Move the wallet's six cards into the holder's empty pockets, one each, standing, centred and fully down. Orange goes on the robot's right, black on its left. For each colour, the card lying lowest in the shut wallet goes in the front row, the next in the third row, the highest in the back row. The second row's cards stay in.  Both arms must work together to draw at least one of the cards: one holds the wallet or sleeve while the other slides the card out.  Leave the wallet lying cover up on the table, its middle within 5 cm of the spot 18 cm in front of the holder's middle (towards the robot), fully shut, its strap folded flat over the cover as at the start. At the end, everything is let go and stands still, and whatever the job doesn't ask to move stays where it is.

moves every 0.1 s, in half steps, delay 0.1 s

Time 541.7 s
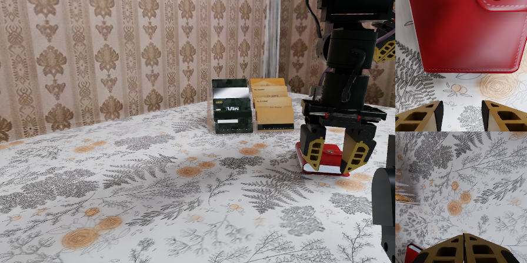C518 R598521437464589527593535509000 L547554363493600497598507483036

L512488519514502485500
L513488518514502485500
L513488518515502487500
L513488518515502487500
L510488515511502488500
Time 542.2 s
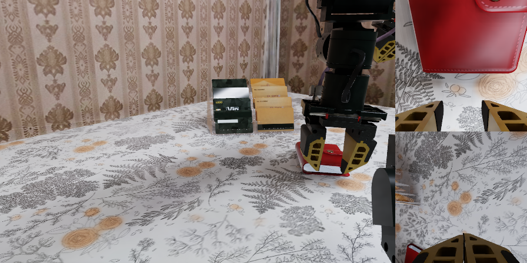C518 R598521437464589527593535509000 L547554363495600499598505483036

L506492511508502491500
L504498504504502496500
hold
hold
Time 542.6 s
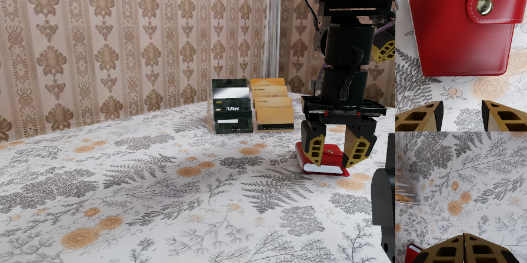C518 R598521437464589527593535509000 L548553365499600503598501482036

hold
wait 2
L500518503
L499538504
L501538514
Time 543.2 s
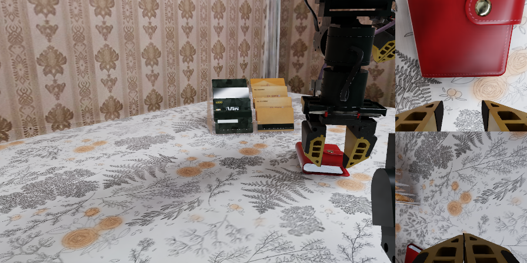C518 R598521437464589527593535509000 L548553365499600503598501482036

L504536523
L507528534
L512522543
L513510556
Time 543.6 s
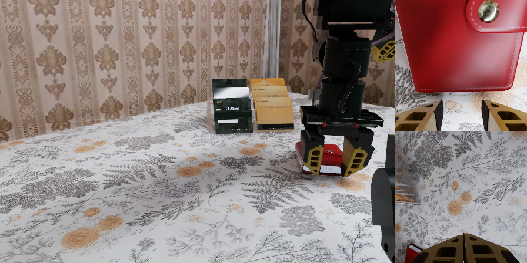C518 R598521437464589527593535509000 L548557366499600503598501482036

L516506559
L518508555
L519512550
L519512545
